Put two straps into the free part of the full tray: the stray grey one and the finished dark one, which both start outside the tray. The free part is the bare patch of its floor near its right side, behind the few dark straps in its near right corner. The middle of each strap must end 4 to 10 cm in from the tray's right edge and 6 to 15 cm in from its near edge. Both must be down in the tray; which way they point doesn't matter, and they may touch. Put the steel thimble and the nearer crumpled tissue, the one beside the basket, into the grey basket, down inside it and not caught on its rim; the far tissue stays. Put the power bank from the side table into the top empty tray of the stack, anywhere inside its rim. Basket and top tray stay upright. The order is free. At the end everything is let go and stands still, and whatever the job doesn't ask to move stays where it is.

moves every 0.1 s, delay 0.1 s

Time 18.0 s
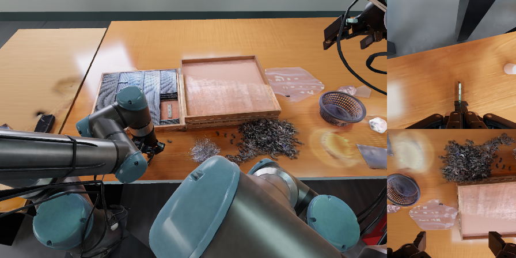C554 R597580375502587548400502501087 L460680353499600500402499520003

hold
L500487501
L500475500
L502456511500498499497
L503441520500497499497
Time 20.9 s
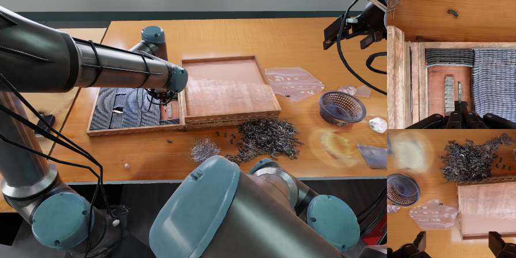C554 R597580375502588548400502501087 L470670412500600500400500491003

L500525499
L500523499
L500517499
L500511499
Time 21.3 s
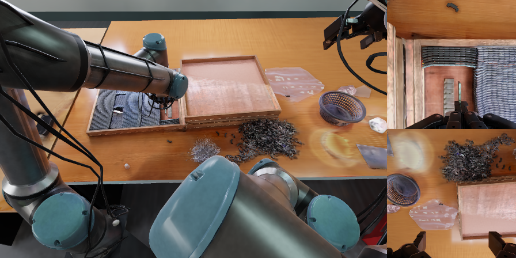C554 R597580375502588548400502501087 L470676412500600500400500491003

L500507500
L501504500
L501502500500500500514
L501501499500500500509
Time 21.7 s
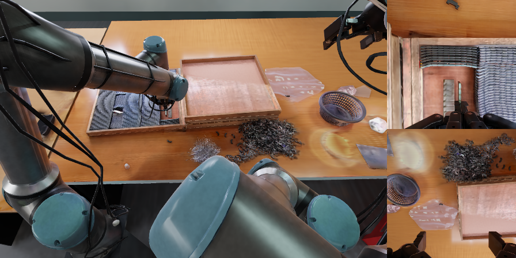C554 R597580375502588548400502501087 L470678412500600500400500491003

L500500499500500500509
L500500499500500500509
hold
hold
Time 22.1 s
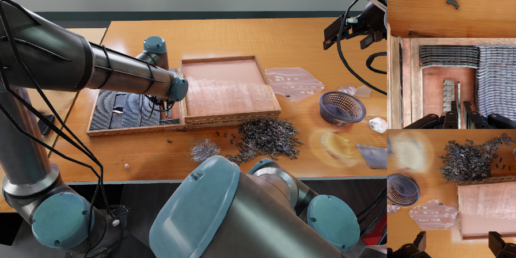C554 R597580375502588548400502501087 L470678412500600500400500491012

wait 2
L500487500
L500474501
L500451500
L500430501
L481424496500503500500
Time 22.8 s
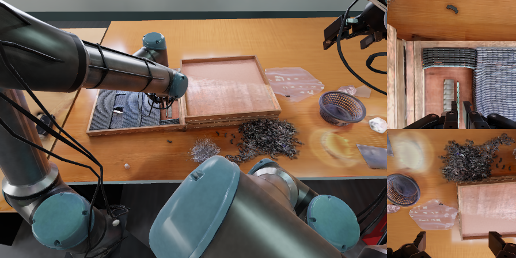C554 R597580375502588548400502501087 L470673412500600500400500491012

L462423491500506500500
L436442485500510500508
L417461480500514500508
L404478477500516500513
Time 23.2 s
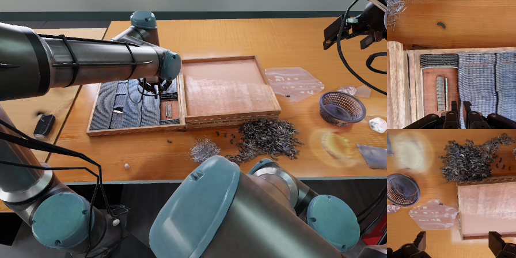C554 R597580375502588548400502501087 L462655410500600500400500495012

L396490474500517500513
L392496473500518500510
L391499472500518500509
L390500472500518500510
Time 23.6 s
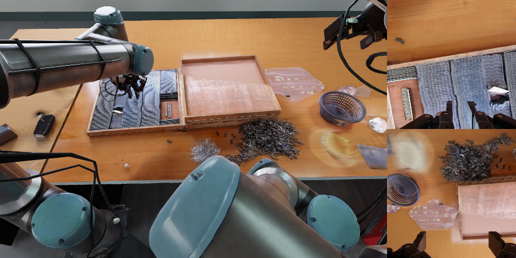C554 R597580375502588548400502501087 L438651405500600500400500509025

L390500472500518500509
L390500472500518500510
L390500472500518500509
L390500472500518500510
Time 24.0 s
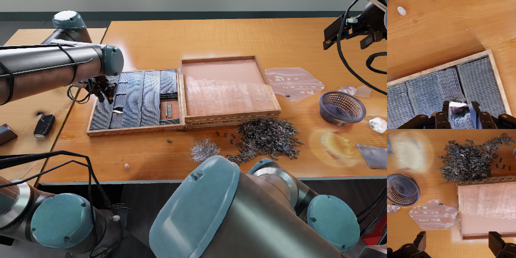C554 R597580375502588548400502501087 L412651398500600500403500524034

L390500471500518500509
L390500471500518500510
L390500471500518500510
L390500472500518500510
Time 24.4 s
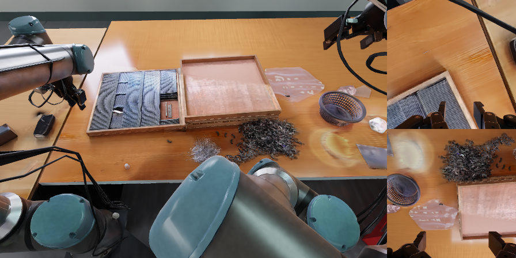C554 R597580375502588548400502501087 L385651392500600500408500538043

L390500473500518500509
L390500472500518500509
L389500472500518500509
L389500472500518500510
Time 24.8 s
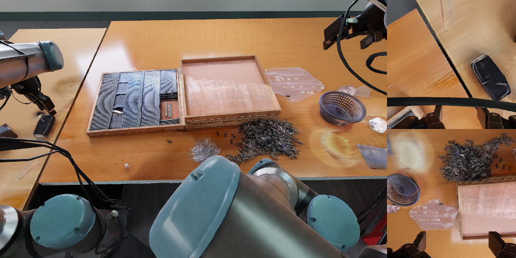C554 R597580375502588548400502501087 L359651385500600500414500552053

L389500472500518500510
L389502472500517500513
L389503472500517500512
L395508473500515500507
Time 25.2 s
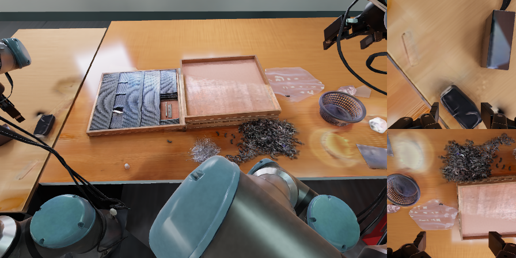C554 R597580375502588548400502501087 L333651379500600500423500564062

L401512474500514500507
L420515479500510500500
L436517483500507500500
L458513489500504500500
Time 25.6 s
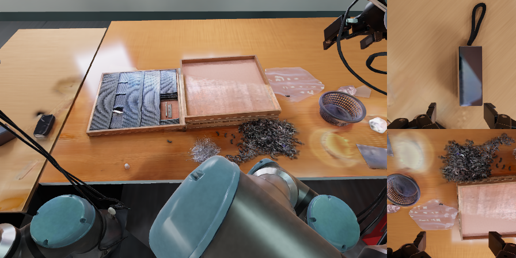C554 R597580375502588548400502501087 L309654373500600500431500572069

L474509493
L486505496
L493503498
L496502499
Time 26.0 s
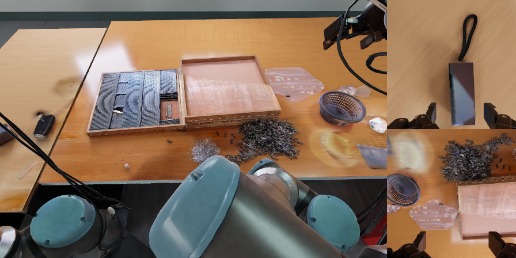C554 R597580375502588548400502501087 L302656371500600500433500574069

L498501500
hold
hold
hold
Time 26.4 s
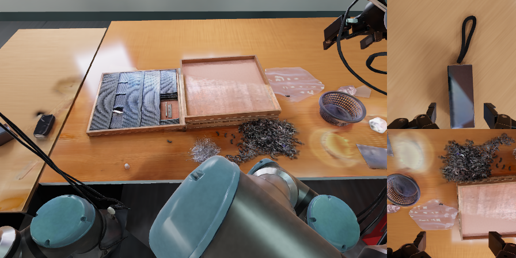C554 R597580375502588548400502501087 L301657371500600500433500574069

hold
L499509501500499500500
L498519502500497500500
L496533503500496500500
L495544503499494499500
L496545502499495499500
L497543501499497499500
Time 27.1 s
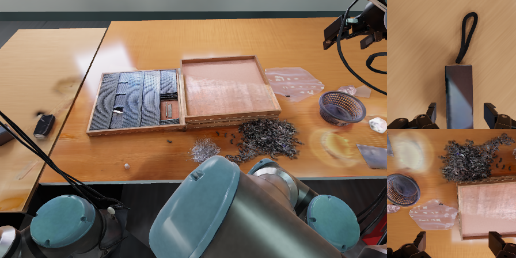C554 R597580375502588548400502501087 L300663372500600500431500572069

L498536500
L500529499
L500520499
L501513498
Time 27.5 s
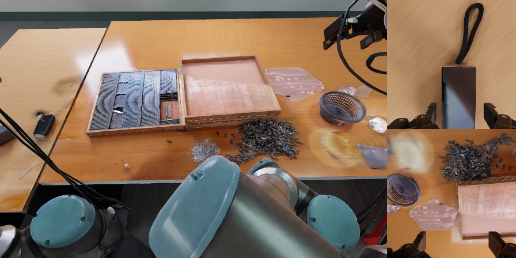C554 R597580375502588548400502501087 L299672372500600500429500571069

L501507498500499500493
L501504499500499500493
L501502499500499500460
L500501499500500500460
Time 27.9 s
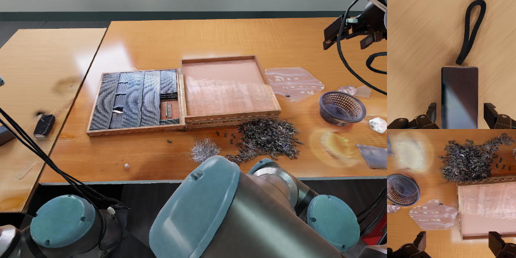C554 R597580375502588548400502501087 L299674372500600500429500571066

L500500499500500500460
L500500499500500500460
L500500499500500500460
L500500499500500500460
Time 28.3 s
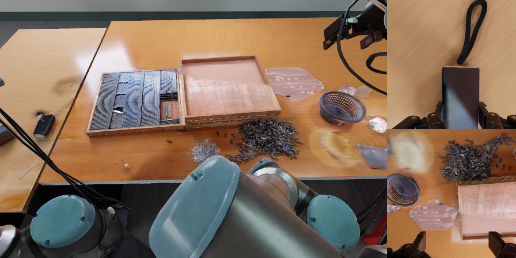C554 R597580375502588548400502501087 L299674372500600500429500570050

L500487499500500500460
L500474499
L500449499
L499425501
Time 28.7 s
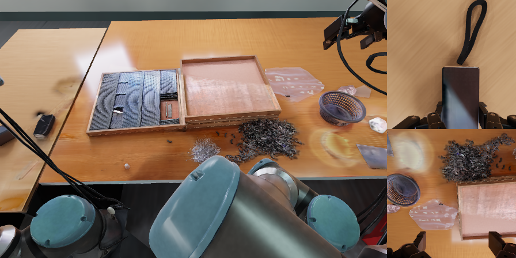C554 R597580375502588548400502501087 L299672371501600500429501570050

L516416506
L533414510
L560434517
L580454523
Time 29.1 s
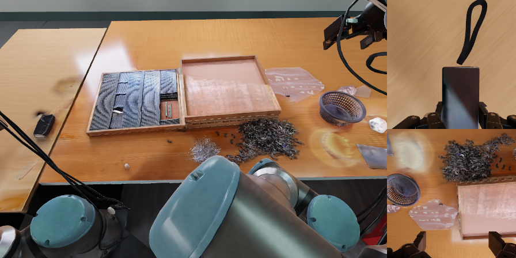C554 R597580375502588548400502501087 L302655372501600500429501570050

L595473526500499500490
L604486527
L609492528
L611496529
